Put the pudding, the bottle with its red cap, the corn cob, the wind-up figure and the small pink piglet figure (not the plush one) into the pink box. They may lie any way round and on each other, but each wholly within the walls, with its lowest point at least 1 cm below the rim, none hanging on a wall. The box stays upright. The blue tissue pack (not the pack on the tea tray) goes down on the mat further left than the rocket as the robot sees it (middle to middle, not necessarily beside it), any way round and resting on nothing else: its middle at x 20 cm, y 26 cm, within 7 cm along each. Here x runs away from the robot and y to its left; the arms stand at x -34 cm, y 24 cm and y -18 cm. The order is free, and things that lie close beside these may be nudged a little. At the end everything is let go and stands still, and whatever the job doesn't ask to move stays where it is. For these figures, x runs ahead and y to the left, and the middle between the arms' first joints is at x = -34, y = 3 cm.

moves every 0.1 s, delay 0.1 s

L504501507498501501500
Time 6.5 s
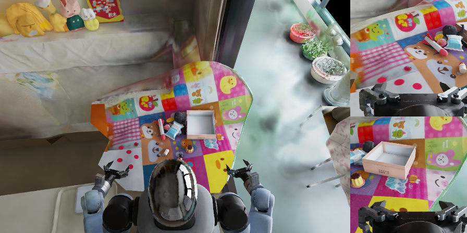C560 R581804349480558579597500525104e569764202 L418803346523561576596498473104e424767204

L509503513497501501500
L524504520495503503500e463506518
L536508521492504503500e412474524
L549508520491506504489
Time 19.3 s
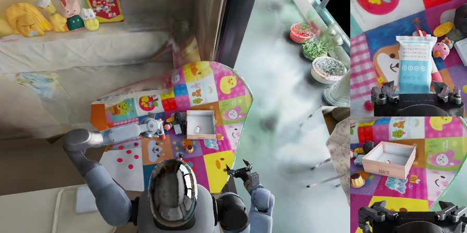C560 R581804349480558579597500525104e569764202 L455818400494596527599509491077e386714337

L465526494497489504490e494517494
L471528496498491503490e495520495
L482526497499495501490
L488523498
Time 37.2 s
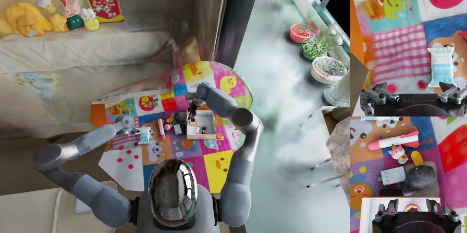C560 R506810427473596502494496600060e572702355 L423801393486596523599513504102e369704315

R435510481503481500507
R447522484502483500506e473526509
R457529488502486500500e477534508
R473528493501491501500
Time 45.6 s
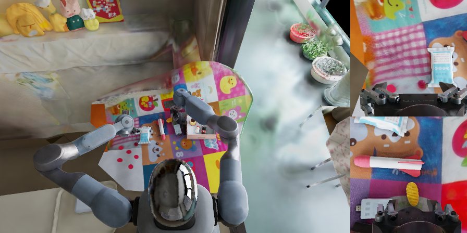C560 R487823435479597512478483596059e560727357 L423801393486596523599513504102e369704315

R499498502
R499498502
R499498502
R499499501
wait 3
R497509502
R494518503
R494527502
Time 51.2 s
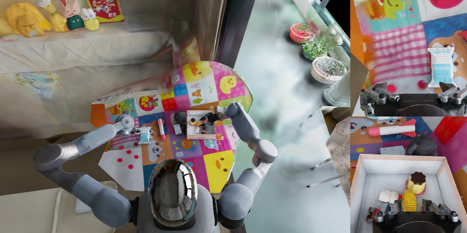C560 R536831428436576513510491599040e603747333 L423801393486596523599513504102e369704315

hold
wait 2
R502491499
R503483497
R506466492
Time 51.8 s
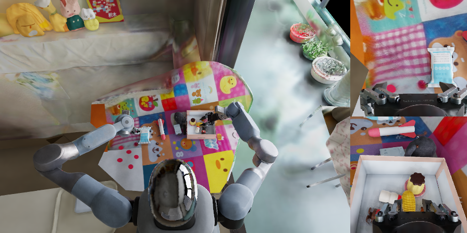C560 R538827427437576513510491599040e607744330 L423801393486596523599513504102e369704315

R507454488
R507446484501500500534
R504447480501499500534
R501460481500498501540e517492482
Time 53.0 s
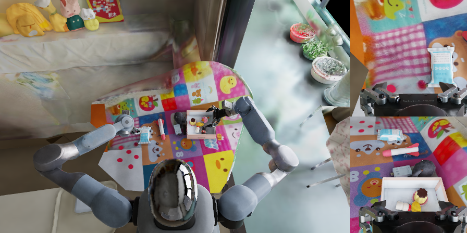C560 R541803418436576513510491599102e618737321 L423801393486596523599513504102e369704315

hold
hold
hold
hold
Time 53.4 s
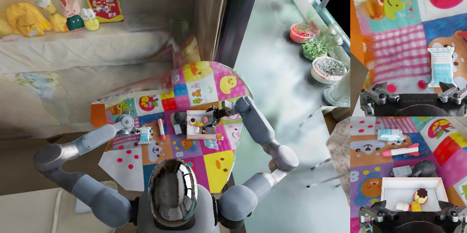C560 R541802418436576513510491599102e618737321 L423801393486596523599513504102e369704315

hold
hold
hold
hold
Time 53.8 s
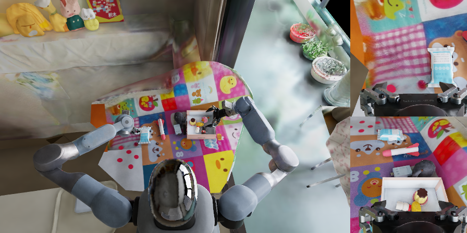C560 R541802418436576513510491599102e618737321 L423801393486596523599513504102e369704315

done
